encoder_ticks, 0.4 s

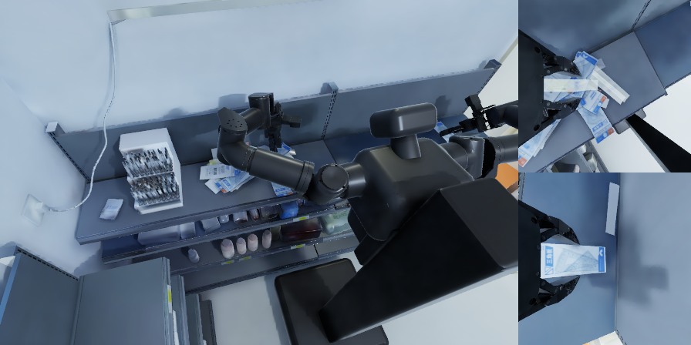R joints 121 -82 -101 -78 -76 31 28, 376 -683 50, 49 3 -87, 5 -100 0, 76. L joints 66 121 58 -107 20 10 -69, 424 232 98, -9 -17 -98, -87 50 0, 53. Camera -367 512 1027, 59 -14 -80, -23 -97 0
3427,1115,900,1158,1184,2403,2363,76,2798,3425,2703,834,2279,2162,1268,53

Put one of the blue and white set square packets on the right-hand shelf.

3427,1115,900,1158,1184,2403,2363,62,2831,3448,2695,866,2271,2154,1296,50
